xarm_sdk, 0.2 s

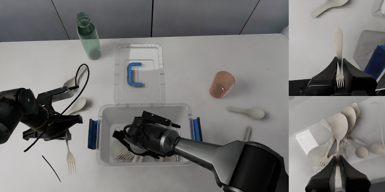R 208 18 53, 6 2 -100, -41 -91 -4, 7. L 238 235 128, -8 -20 -98, 21 -96 18, 9. Camera 45 10 834, 40 -2 -92, -5 -100 0
right.set_servo_cartesian([208.2, 17.8, 52.8, -177.5, -2.4, -24.2])
right.set_gripper_position(59)
left.set_servo_cartesian([237.6, 234.8, 128.3, 169.8, 7.0, 11.2])
left.set_gripper_position(79)

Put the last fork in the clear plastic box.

right.set_servo_cartesian([205.3, 15.0, 44.8, -178.4, -1.9, -24.6])
right.set_gripper_position(0)
left.set_servo_cartesian([237.6, 217.8, 165.2, 168.5, 2.4, 15.8])
left.set_gripper_position(0)
